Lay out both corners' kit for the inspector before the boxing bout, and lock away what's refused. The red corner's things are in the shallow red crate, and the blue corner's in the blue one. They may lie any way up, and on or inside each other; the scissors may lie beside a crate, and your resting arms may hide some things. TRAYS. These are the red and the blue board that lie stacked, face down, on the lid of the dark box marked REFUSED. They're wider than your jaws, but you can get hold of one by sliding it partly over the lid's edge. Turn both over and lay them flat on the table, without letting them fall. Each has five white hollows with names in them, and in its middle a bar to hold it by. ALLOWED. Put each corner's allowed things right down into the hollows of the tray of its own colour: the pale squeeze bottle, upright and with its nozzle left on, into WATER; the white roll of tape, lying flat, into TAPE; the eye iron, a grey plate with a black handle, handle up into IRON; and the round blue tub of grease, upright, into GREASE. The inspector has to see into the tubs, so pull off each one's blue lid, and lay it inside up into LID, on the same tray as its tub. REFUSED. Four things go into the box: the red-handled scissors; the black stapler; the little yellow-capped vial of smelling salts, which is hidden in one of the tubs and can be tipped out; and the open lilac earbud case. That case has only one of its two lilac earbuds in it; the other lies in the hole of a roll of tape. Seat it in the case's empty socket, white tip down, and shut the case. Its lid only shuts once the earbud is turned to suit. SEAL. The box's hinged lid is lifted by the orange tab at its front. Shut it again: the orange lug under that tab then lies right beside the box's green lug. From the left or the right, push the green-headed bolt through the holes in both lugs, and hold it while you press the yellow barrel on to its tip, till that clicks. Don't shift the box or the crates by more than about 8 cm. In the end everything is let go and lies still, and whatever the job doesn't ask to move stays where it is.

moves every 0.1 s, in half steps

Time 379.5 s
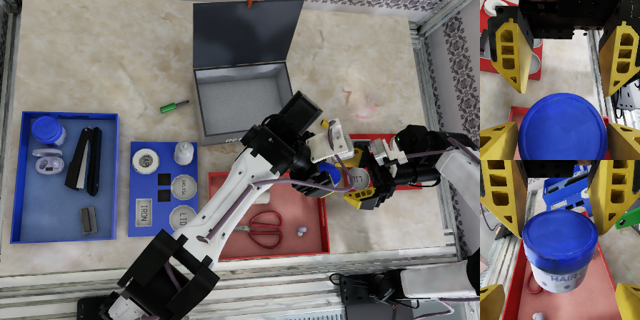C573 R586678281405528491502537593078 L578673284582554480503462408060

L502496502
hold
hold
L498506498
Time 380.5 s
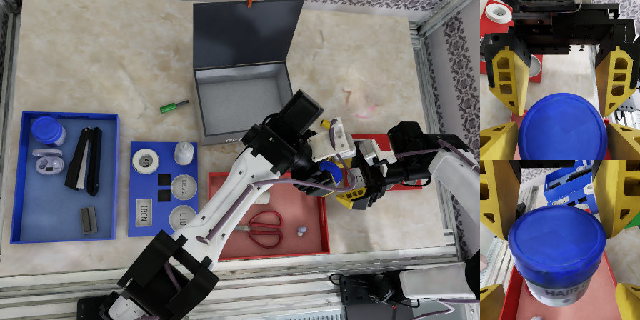C573 R582680281406531488501538593078 L579672285582553480502463407060

R478492501502508502500 L498506498
R476492499502506504500 L498506498
R476490499502506506500 L498506500
R486490501502506506500 L498506498
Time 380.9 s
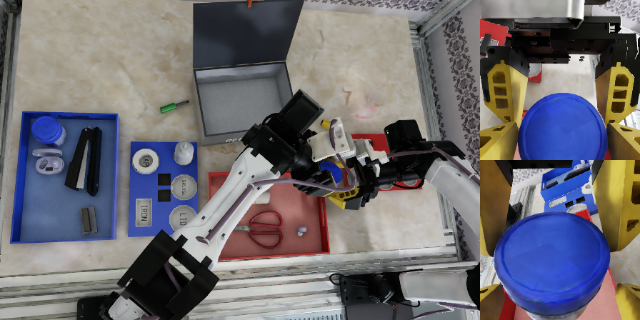C573 R579681281406532489502538592078 L579672285582553480502463407060

R486490499502506506500 L498506498
R486488497502504506500 L498506498
R482488493504502508500 L498506500
R484488495504502508500 L498506500
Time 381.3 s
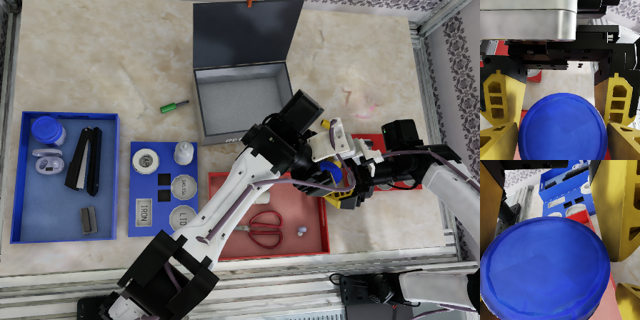C573 R577681281406532489503539592078 L578672285582554480502462407060

R490488496504504508500 L498504500
R494484496504504508500 L500504500
R498482496506502508500
R498482494506502508500
